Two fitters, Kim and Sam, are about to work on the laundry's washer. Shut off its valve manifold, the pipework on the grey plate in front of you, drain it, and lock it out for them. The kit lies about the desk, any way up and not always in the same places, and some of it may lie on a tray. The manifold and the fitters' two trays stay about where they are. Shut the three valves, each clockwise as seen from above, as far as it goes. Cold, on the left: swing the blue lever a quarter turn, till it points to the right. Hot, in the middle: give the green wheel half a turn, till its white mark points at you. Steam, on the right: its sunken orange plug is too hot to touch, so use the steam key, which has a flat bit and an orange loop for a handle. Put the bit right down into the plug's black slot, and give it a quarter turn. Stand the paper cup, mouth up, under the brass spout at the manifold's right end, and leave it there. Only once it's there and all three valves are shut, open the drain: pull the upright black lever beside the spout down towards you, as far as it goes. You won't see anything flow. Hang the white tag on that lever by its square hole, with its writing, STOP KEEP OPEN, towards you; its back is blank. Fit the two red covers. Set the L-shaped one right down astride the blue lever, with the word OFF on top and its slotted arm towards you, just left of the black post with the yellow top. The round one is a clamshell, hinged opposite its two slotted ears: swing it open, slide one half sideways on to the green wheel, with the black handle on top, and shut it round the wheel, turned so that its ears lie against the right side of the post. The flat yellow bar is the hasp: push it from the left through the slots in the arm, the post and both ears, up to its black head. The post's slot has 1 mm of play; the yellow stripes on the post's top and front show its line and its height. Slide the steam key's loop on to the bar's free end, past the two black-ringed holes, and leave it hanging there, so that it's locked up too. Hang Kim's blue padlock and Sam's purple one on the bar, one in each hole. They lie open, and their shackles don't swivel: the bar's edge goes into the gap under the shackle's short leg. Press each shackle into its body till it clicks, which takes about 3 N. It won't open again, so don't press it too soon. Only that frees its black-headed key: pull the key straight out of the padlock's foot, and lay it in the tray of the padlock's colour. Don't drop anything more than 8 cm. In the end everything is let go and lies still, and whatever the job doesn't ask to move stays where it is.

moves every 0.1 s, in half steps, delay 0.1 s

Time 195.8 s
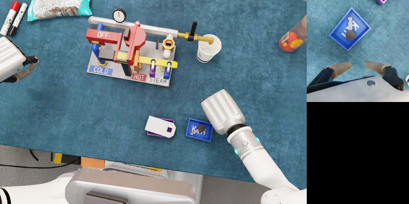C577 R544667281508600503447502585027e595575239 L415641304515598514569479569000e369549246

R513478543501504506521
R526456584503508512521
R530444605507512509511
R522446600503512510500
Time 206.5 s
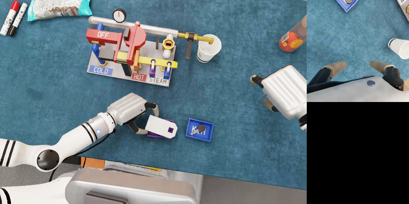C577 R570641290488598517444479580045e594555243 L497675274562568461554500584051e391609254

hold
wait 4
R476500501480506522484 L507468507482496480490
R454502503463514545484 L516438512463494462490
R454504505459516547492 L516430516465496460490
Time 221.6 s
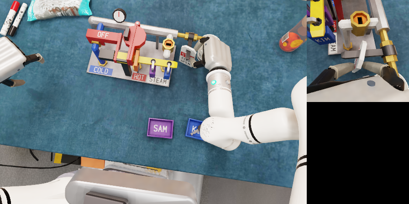C577 R529662326439576523529494596013e568582266 L415642304515598515569479569069e369549248

hold
hold
hold
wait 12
R513482494 L547516492513508509460
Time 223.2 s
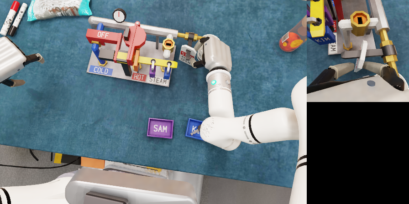C577 R529662326439576523529494596013e569581266 L415642304515598515569479569069e369551248

R527466489 L597532485526518517460
R553448490491492495500 L624542473526520513479
R569438490481484494500 L618544476526518513500
R583430488480478488500 L616552476528520513500
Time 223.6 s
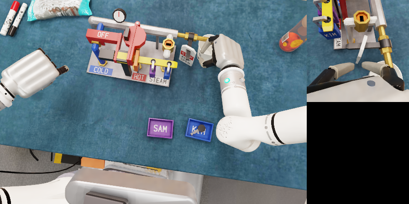C577 R537654324439578517525499597013e575570264 L433648302504594534581477555031e368564248

R582432476480470482500 L612556479530522513500
R576444457497460474500 L608566477531524510500
R568454442512454468500 L606572478533526510500
R554484429522454467500 L606576476536532516500
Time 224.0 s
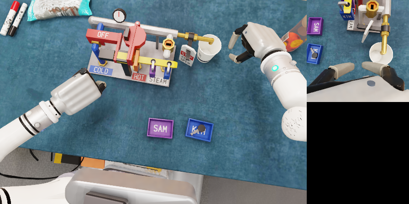C577 R554641318450586499502503600014e585546254 L455661298501583555591476534030e373589248

R545498436532454466500 L606570476540536517500
R540506429532454466500 L596550479543538525500
R538504425532454468500 L588530482546538531500
R537504419532454466500 L589512518547526525500
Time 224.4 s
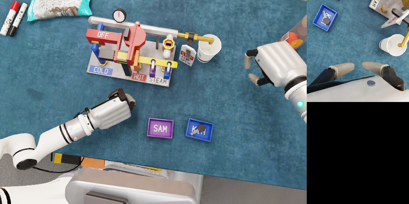C577 R564640303473596505468486594014e593548243 L474673295505562578599488504030e387607251

R536506415532456464500 L593502554549516520500
R516502452518474482500 L597492573546508513500
R500500486504492498500 L594492580541504505500
R496496502 L558492546522502501500
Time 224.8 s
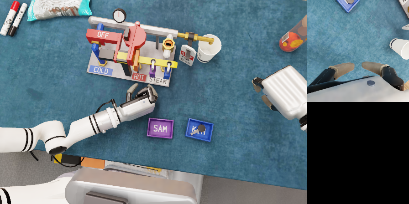C577 R570642290489598516444480581014e597553236 L492674307506533594600504492030e400615256

R496498502 L523492507506502499500
R496498504
R496498504
R498498502
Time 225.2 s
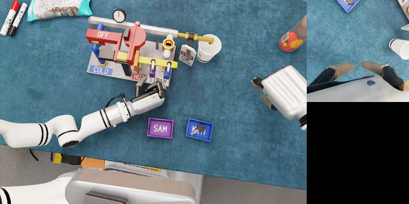C577 R570641290488598516444480580014e597553236 L497673310507527596600504492030e407617257

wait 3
L499502508
L500504516
L502502518
L506502513
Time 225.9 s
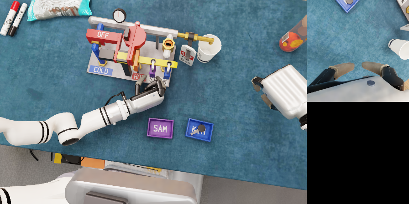C577 R570641290488598517444480580014e597553236 L497674312507527596599505491030e408617258

L505502511
L503500512
L503500512
L503500512
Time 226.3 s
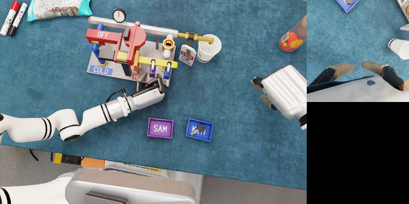C577 R570641290488598517444480580014e597553236 L497675315507527596599505491030e410617260

L503500506
hold
hold
hold
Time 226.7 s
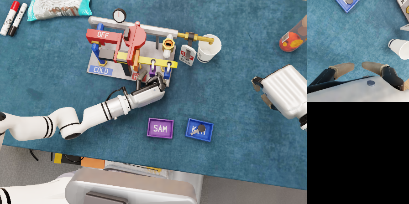C577 R570641290488598517444480580014e597553236 L497675316507527596600505491030e411617260

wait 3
L502498500500500498473
L500500500500500498473
hold
hold
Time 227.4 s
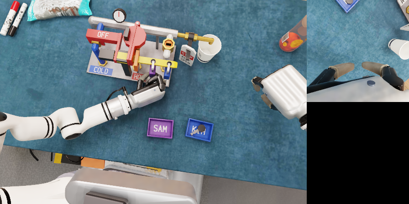C577 R570641290488598517444480580014e597553236 L498675316507527596600504491007e411617260

hold
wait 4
L499500488484500502497
L499498476470500503497
L489500477466498504497
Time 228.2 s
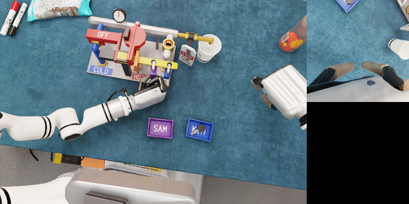C577 R570641290488598517444480580014e597553236 L499675314508534594599503490007e409615261

L488502479464498504497
L488508485474498503497
L491512491484498502497
L493520493492500503497
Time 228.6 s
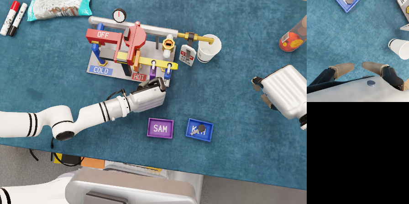C577 R570641290488598517444480580014e597553236 L498675309507553584599502490007e402611263

L493522495
L497522494
L501520492
L500510480
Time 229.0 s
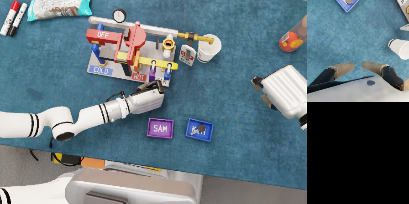C577 R570641290488598517444480580014e597553236 L496680308506555583599504490007e402612263

L499498474
L499496474
L496500486
L497500488
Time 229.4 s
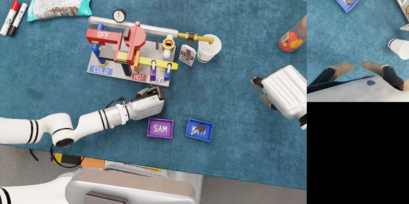C577 R570641290488598517444480580014e597553236 L497680303507555583599503490007e402613260

L496498486
L496500486e498498500
L497500488e498498502
L497498490
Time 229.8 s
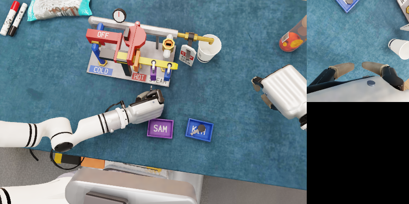C577 R570641290488598517444480580014e597553236 L497680300507555583599503490007e401613259

L495498489
L493500493
L496502498
L496502502
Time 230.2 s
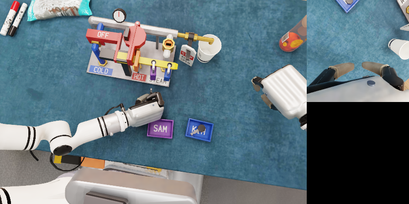C577 R570641290488598517444480580014e597553236 L496679298507555583599503490007e400613258

L496500502
L496500502
L496500502
L496502502
L498500502
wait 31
L506498485475492489497
L511496471449484480497
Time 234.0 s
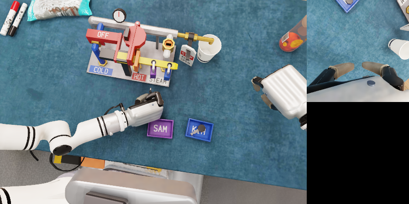C577 R570641290488598517444480580014e597553236 L496679298506558581600501491007e400613258

L512492468443480476497
L511494471441480479497
L513494470441482481497
L513492470442484483497
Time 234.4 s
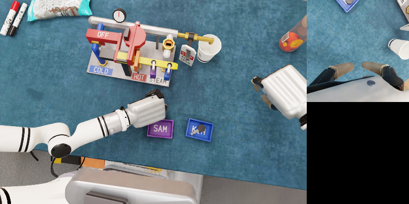C577 R570641290488598517444480580014e597553236 L499678291509585551598484508007e397612258

L513492470440484485497
L513492472438482485497
L513492470436482487497
L510492469436484489497e498484520
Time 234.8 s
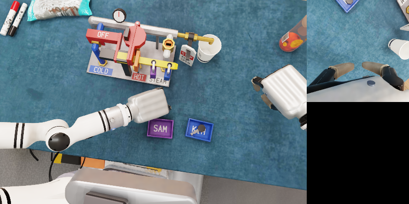C577 R570641290488598517444480580014e597553236 L502676285516598511594481529007e396610259

L510494465437480491497e507476541
L510496467441476497497
L512500462440472501497
L512502462440470505497
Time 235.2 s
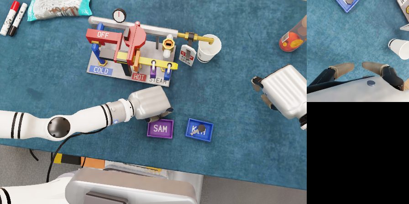C577 R570641290488598517444480580014e597553236 L505675278523592470587494550007e398605266

L510504463440468507497
L510504463443468509497
L508516469453474510497
L507528475462480506497
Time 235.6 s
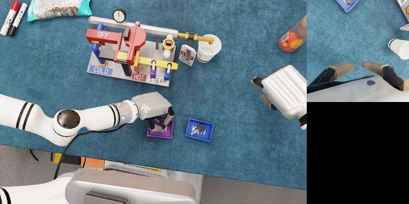C577 R570641290488598517444480580014e597553236 L507675270530574440573522564007e405601275

L506536485480490502497
L505538491494498501497
L501524494
L501508494
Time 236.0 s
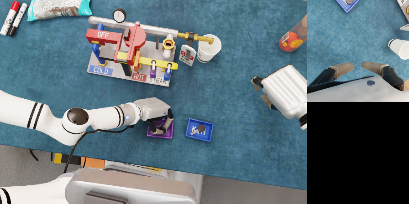C577 R570641290488598517444480580014e597553236 L508682268533567434568532566007e408603275

L502500496
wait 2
L502500498500500500515
L502500498500500500515
L502500498500500500508
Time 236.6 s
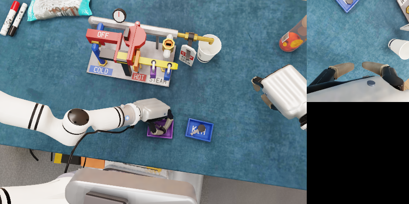C577 R570641290488598517444480580014e597553236 L508682268533567434568532566009e408604275

hold
hold
hold
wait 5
L498472500
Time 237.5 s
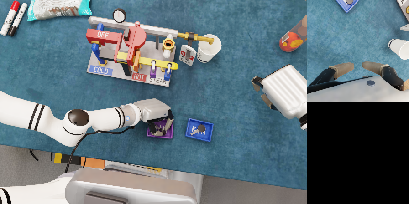C577 R570641290488598517444480580014e597553236 L508682268533567434568532566012e408603275

L496444502
L460442521520492498500
L424452539538486496500
L400464544544482495500
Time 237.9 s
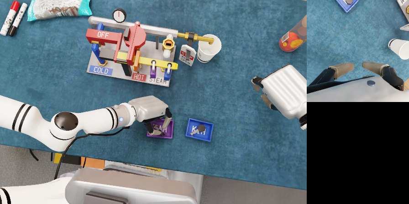C577 R570641290488598517444480580014e597553236 L503672269536572440567524570012e401600273

L397468548548482496500
L394470545542488501500e408476404
L394470543537494504500e423450424
L392472545533500508500
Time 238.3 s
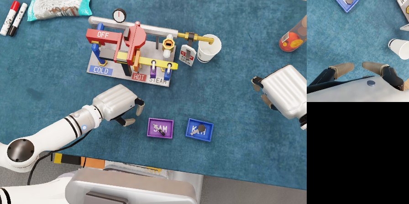C577 R570641290488598517444480580014e597553236 L483664278543585469560499580012e381598254

L394472543530504513500
L394470545528506517500
L394470543526506517500
L392468543526506517500
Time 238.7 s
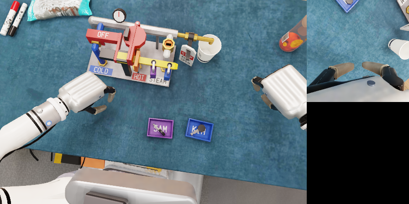C577 R570641290488598517444480580014e597553236 L463658286537592485562488578012e370583245

L390470543526506519500
L392466543524506517500
L394464539522504518500
L394464539522504518500
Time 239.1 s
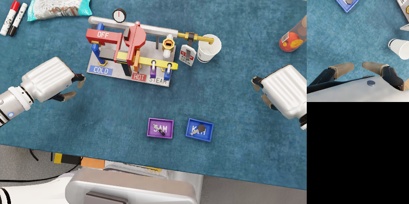C577 R570641290488598517444480580014e597553236 L441651295527596499565482574012e366565242

L396462536520502516500
L396462536518502516500
L398460536518502514500
L436478522511502511500
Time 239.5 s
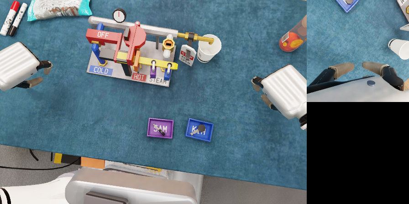C577 R570641290488598517444480580015e597553236 L420643302518598512568479570012e367554242

L482492504504502504500
hold
hold
L496500500
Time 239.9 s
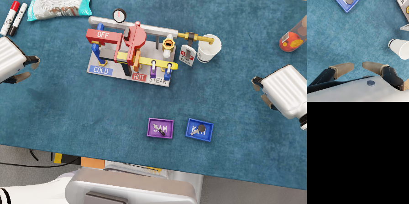C577 R570641290488598517444480580015e597553236 L416641304516598515569479569012e367551242

L496500500
hold
hold
hold
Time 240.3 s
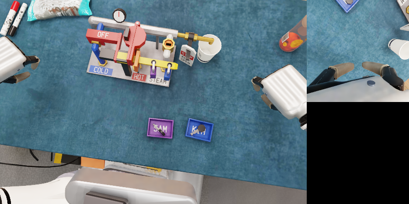C577 R570641290488598517444480580015e597553236 L416641304515598515569479569012e367551242

hold
hold
hold
hold
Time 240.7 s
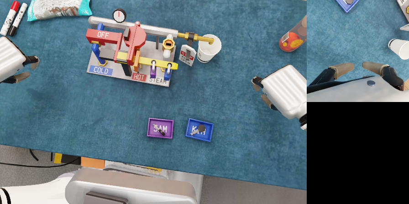C577 R570641290488598517444480580015e597553236 L415641304515598515569479569012e367551242

hold
hold
hold
hold
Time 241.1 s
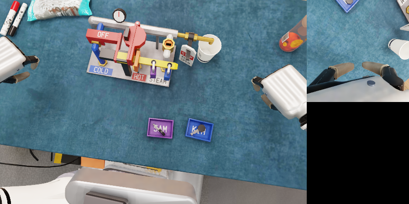C577 R570641290488598517444480580015e597553236 L415641304515598515569479569012e367551242

done
